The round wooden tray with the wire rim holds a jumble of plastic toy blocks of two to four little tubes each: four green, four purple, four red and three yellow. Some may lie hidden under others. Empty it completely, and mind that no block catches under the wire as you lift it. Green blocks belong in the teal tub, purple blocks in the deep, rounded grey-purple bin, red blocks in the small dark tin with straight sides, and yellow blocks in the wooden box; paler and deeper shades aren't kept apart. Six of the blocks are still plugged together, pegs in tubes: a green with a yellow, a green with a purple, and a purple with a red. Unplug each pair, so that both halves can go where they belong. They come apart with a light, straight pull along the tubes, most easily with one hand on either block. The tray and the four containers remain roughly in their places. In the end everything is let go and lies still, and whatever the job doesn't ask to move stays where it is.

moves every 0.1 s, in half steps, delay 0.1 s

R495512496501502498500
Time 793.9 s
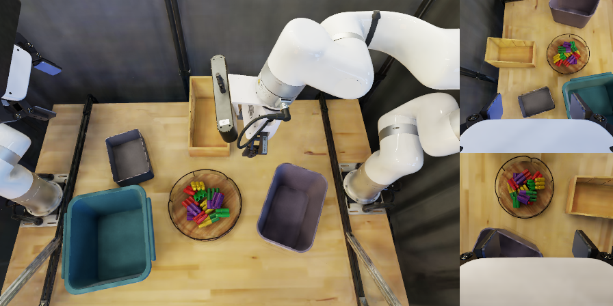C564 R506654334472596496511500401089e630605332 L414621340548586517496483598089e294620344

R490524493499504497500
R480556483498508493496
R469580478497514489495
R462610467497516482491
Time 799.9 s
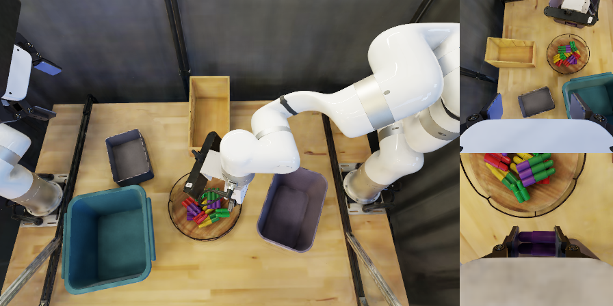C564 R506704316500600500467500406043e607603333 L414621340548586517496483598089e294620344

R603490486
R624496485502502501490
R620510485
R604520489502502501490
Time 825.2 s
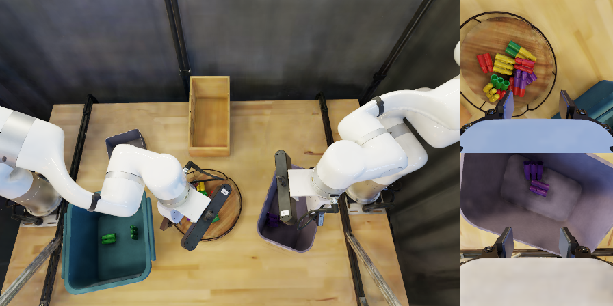C564 R552702309500600500502500400059e648614351 L470711306500600499559500581064e369607316

L534580506502536501500
L508596500501534503500
L494578498501524504500
L492552500501514503500
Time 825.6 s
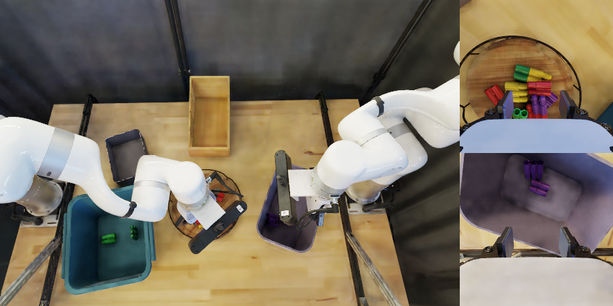C564 R552702308500600500502500400059e648614351 L474727307500600500577500564064e379613313

L498522499500506500500
L496510501
hold
hold
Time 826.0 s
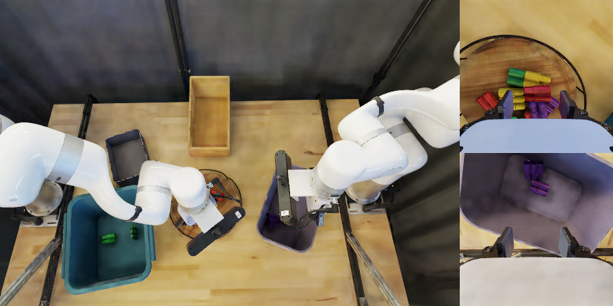C564 R552702308500600500502500400059e648614351 L474730306500600500578500562064e381614313

hold
L500508500
L500516500
L498520499
L496522499
L498522499
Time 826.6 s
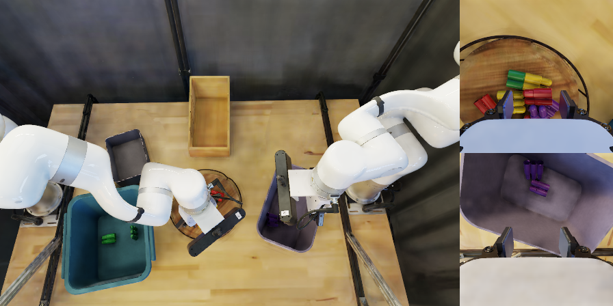C564 R552702308500600500502500400059e648614351 L475733306500600500578500562064e383615313

L497522501
L497520501
L498514499
L498508499
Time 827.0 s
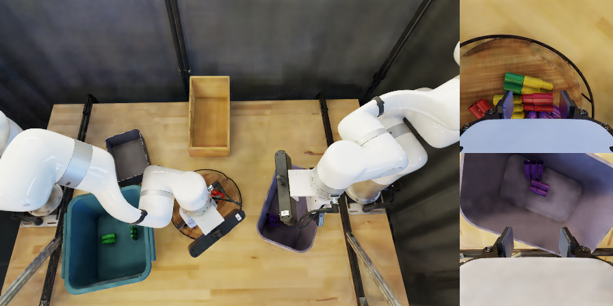C564 R552702308500600500502500400059e648614351 L475737306500600500578500562064e384616312

hold
hold
hold
L500500500500500500460
L500500500500500500460
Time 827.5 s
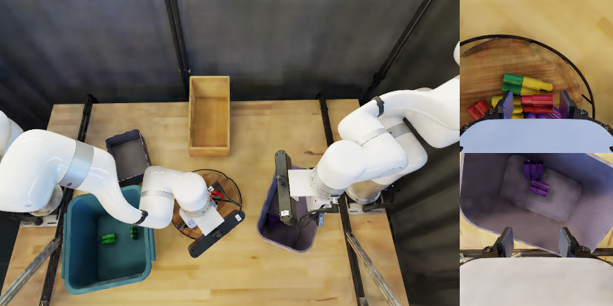C564 R552702308500600500502500400059e648614351 L475737306500600500578500562054e384616312

L500500500500500500460
L500500500500500500460
L500500500500500500460
L500500500500500500460
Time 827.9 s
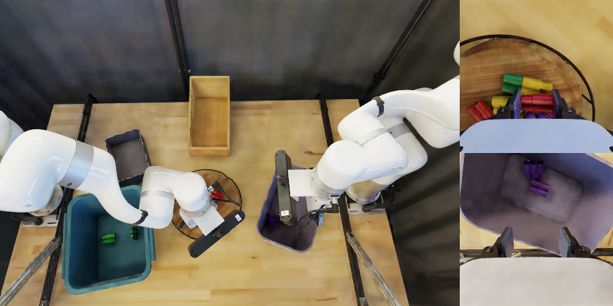C564 R552702308500600500502500400059e648614351 L475737306500600500578500562043e384616312

L500488500
L500476500
L502452501
L504434499
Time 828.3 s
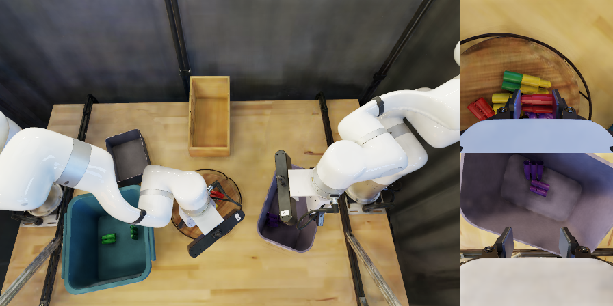C564 R552702308500600500502500400059e648614351 L473733307499600500578501562043e382615313

L496416505501494498490
L485410514501490498490
L456416541499472496490
L428428563499456497490
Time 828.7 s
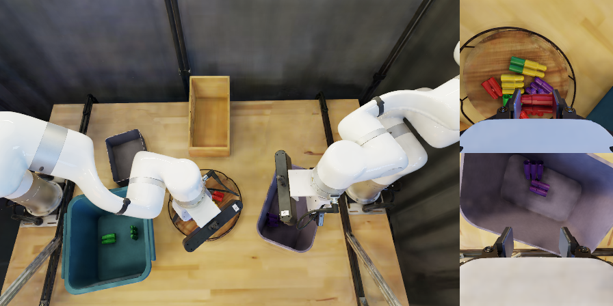C564 R552702308500600500502500400059e648614351 L469717310500600501571500571043e372609317

L421446565498460499490
L433454554499464497490
L451470535500476500490
L470480522500486500490
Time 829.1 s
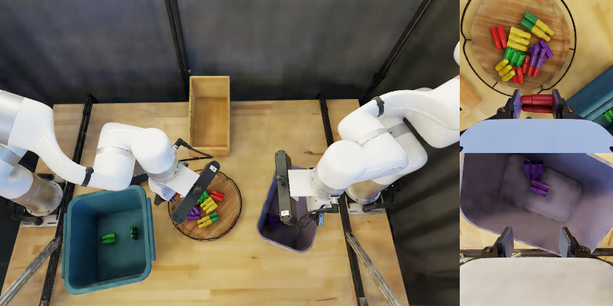C564 R552702308500600500502500400059e648614351 L456708321500600501550500586043e358603323

L486492510500494500490
L496496505
hold
hold
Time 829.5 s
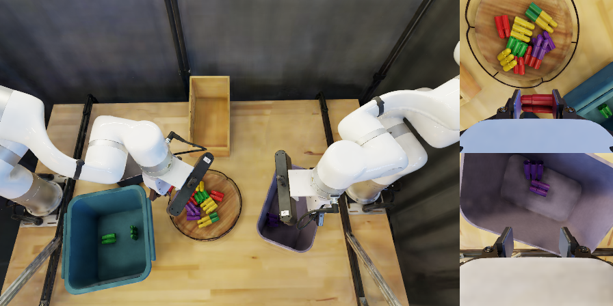C564 R552702308500600500502500400059e648614351 L454707323500600501548500588043e354602325

hold
L489502509500496500490
L478504518500494500490
L449512541500486500490
L427516559498480499490
L401522576498476499490
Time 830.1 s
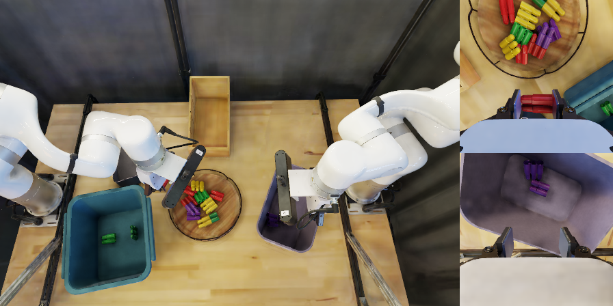C564 R552702308500600500502500400059e648614351 L445709331500600501540500592043e346602328

L389526585500472500490
L383528585498472499490
L383526587498472499490
L391528579498474499490
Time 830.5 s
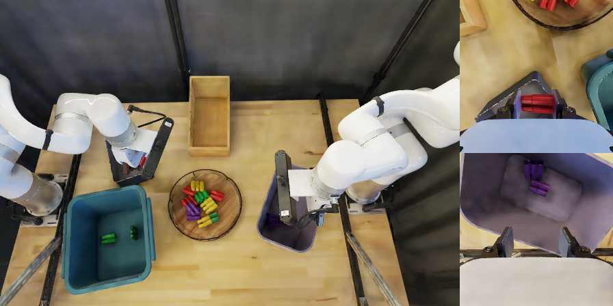C564 R552702308500600500502500400059e648614351 L422715350500600501520499598043e329602332

L402530572498478499490
L430538549498478499490
L458542527498478499490
L478568510499486502490
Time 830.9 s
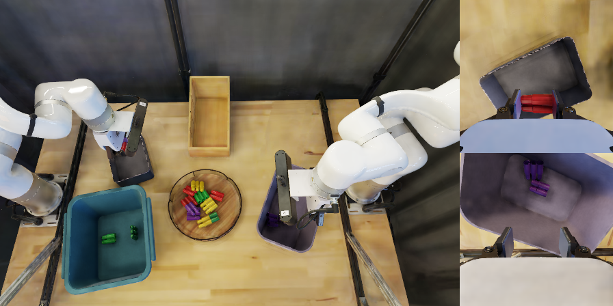C564 R552702308500600500502500400059e647614351 L407722361501600501504499600043e322604332

L491588501499492502490
R485502500500504500500 L485592495498498506490
R470504501499508502500 L486584498
R438510504499516502500 L489560501
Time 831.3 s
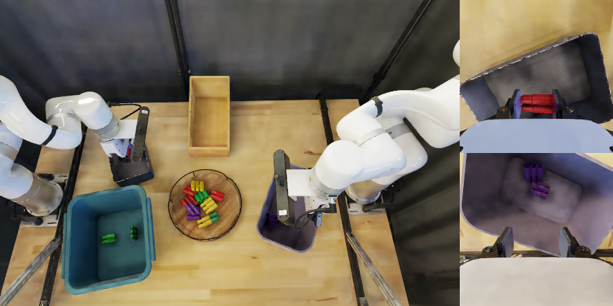C564 R549702308499600499499499400059e643611348 L408738361502600500501500600043e334602333

R408512505497524501500 L487542500
R381518505496530501495 L494520500499500502518
R362520505496534501495 L494508500499500502518
R358522506496536501493 L500502500500500500516
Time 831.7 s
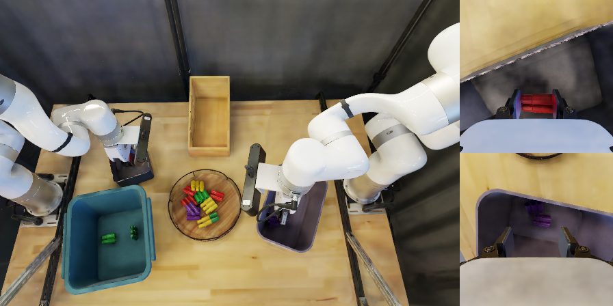C564 R525705309496600497477496403056e624605341 L406744361500600500501500600055e343601333

R354522504495536503500 L501500498500500500505
R353522506493536502494 L500488500
R353522506494534500500 L500476500
R353534506494536500495 L506446500
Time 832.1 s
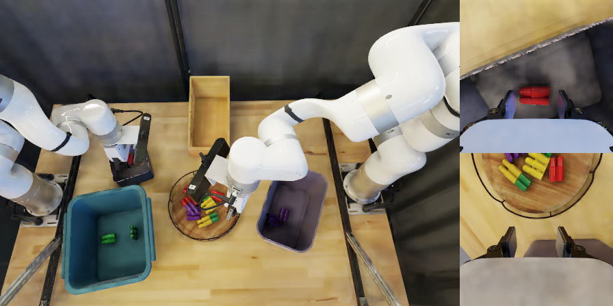C564 R495708310493600494452491413050e597604334 L405742361499600500501500600059e338602333

R356546503493536502500 L506422500
R394568504493536502494 L516408503502500494500
R423582505493536502500 L515406500502500494500
R467572504496526499500 L513430500
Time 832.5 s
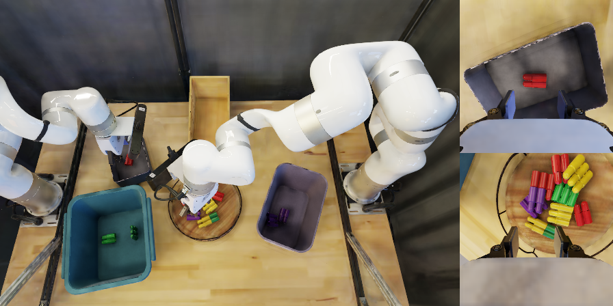C564 R471720310488599491430485430044e576611331 L404726361497600500501500600059e323603332

R492550504497514497500 L512456502
R500522500498506499500 L504482501
R501510503 L504492501
hold
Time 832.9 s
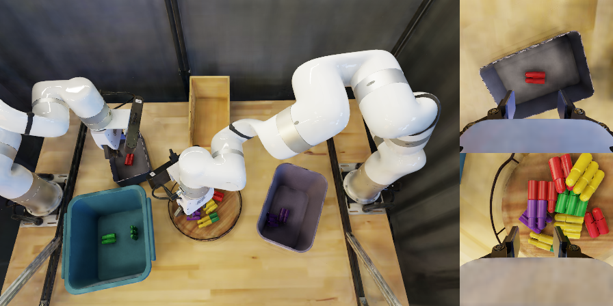C564 R470726311488599490426485435044e571614330 L406720361500600500501500600059e317605332

hold
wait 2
R498508499
R498516499
R499520497
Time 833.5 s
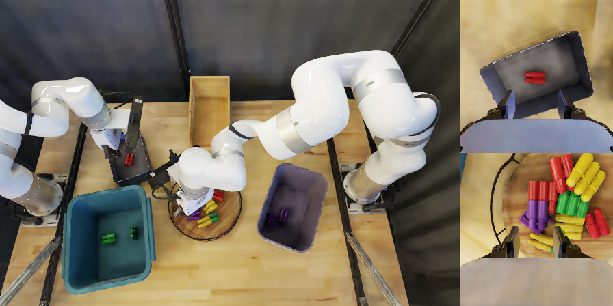C564 R470728311488599490426484435044e570614330 L406720361500600500501500600059e317605332

R499520497
R499522497
R499522496
R499520496
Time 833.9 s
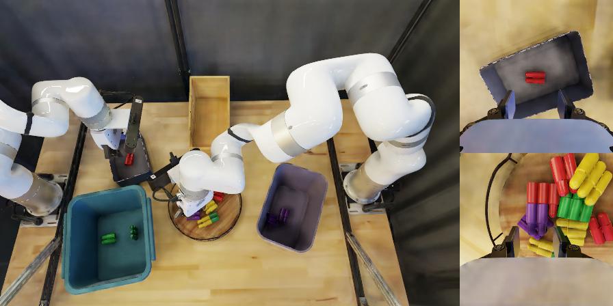C564 R469732311488599490425485435044e568616330 L406720361500600500501500600059e316605332

R499520496
R499520497
R499518497
R499510497
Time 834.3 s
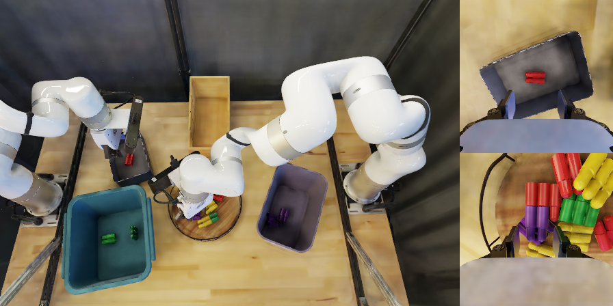C564 R469736310488599490425485435044e566617329 L406720361500600500501500600059e316605332

hold
hold
hold
R501500498500500500460
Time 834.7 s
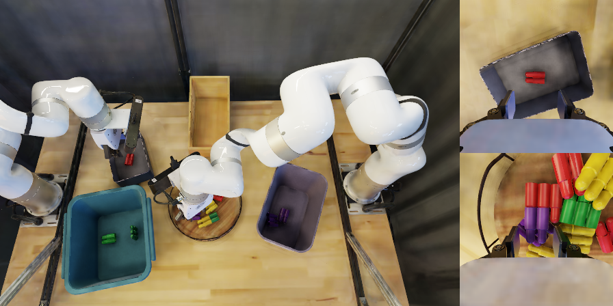C564 R469736310488599490425485435044e565617329 L406720361500600500501500600059e316605332

R501500498500500500460
R500500500500500500468
R500500500500500500474
R500500500500500500474
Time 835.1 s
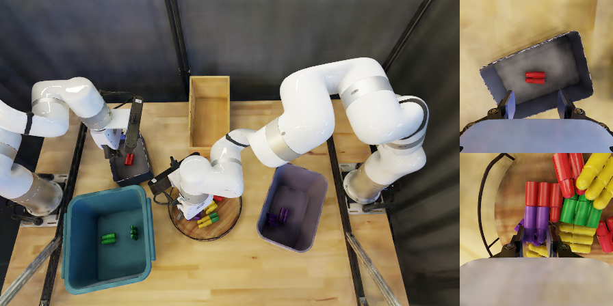C564 R469736310488599490426485435027e566617329 L406720361500600500501500600059e315606332

R500500500500500500474
R500486500 L502486501501500498500
R500474500 L502472501500500494500
R496448499 L512434495501500484500
R497430501 L518406489501498477500
R501422504501490509490 L554394469503498465500
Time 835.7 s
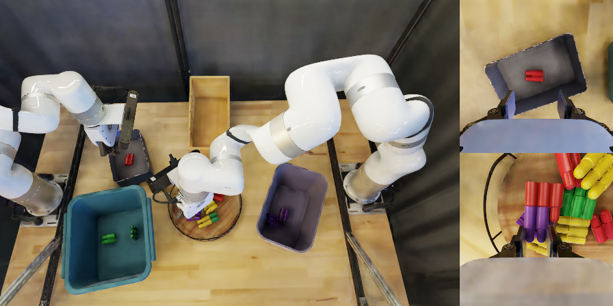C564 R470727310489599490425486435027e571614330 L407709360508600500500500600059e307609331

R510426509503482516490 L578396451502498459500
R527446513513462531490 L596432429501500463500
R535460515520440548490 L612462418503500465500
R557476518529436547490 L610494411502502473505
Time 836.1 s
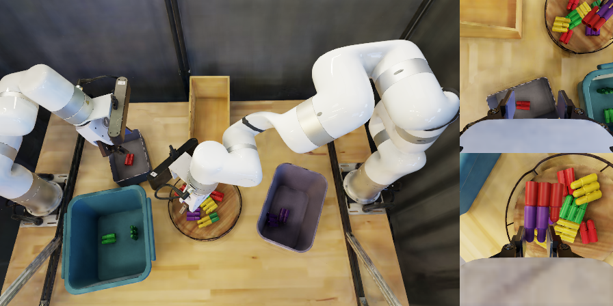C564 R472714312467594493454477414027e583608332 L428692347537593502496499600059e302612332

R566482525536438547490 L610506409501502475505
R550488522529456534476 L610512411501502475505
R536500520517478518476 L560512448502502488500
R515492511512484514476 L560514448503502490500
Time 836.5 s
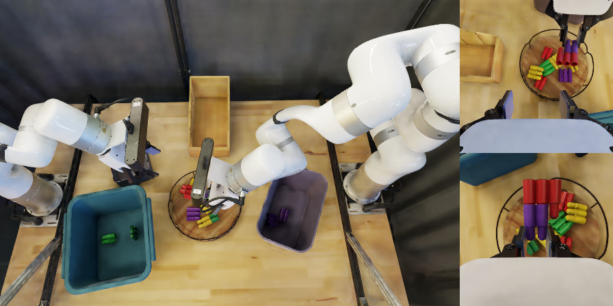C564 R481711315445583496491490401025e596603335 L448693331552586502497500600065e315605332

R512490508512486514490 L549502463501500490500
R509494511509488511490 L513514479
R507494513509488511490 L536502473500500492500
R507494513511490512490 L571500447500498481500
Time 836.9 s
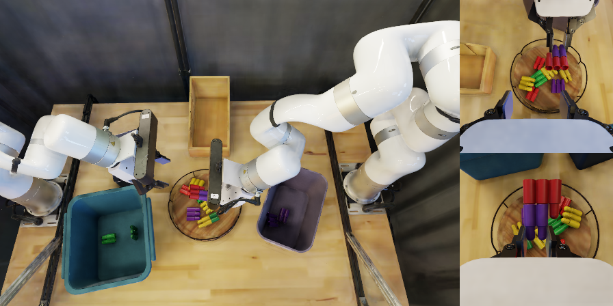C564 R484711317438579497501497400025e597603337 L457692325559581503495500600065e325603329

R498492506508492507490 L555510450502502488500
R494492500 L532514464501504496500
L517504485
L504504493
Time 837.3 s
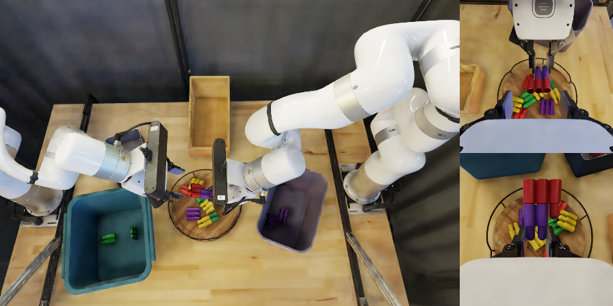C564 R484710317436577497505500400025e597603337 L466693318564577503496500600065e334601325

hold
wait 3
L508514500
L516526501
L525540501
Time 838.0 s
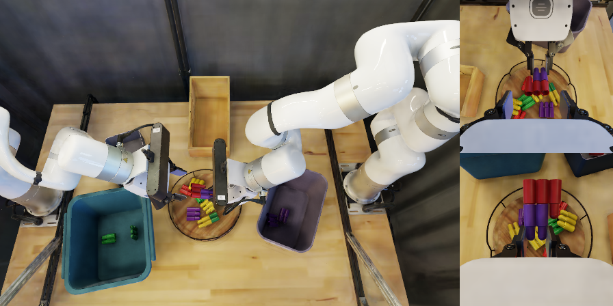C564 R484710317436577497505500400025e597603337 L467695318564576503495500600065e338601324

L530544499
L526542496
L524534491
L514516488500504500460
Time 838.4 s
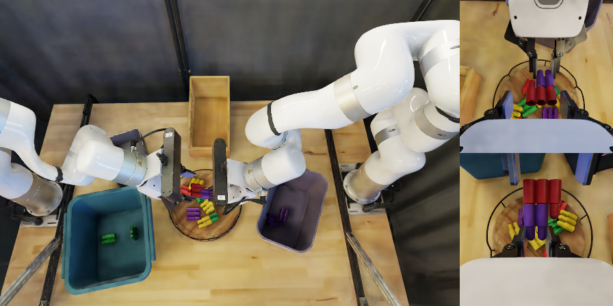C564 R484710317436577497505500400025e597603337 L473703319564577503495500600065e348601324

L505504491500502500460
L502500494500500500460
L502500501500500500460
L502498501500500500460
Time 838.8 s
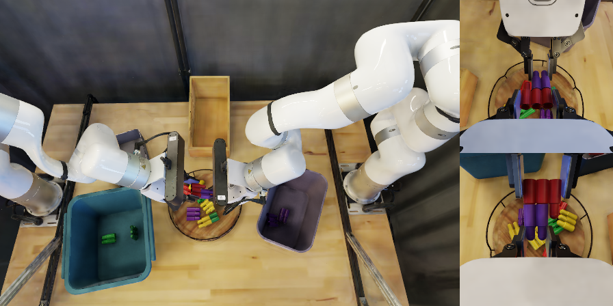C564 R484710317436577497505500400025e597603337 L473704318564577503496500600043e351601324

L500498500500500500460
L498498499
R502500501 L494496500
R504500499 L487494500
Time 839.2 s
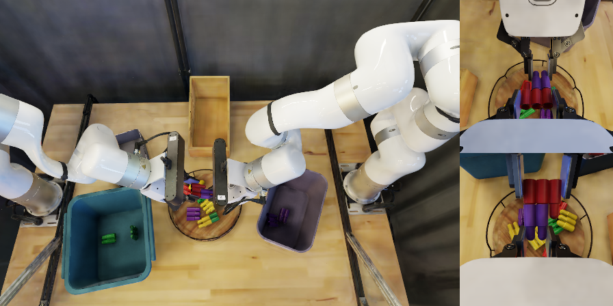C564 R484709317436577497505500400025e597603337 L473703318564577503496500600043e350601324

R506504500 L483494501
R508506500 L481494500
R508504500 L479494502
R508504500 L478492504
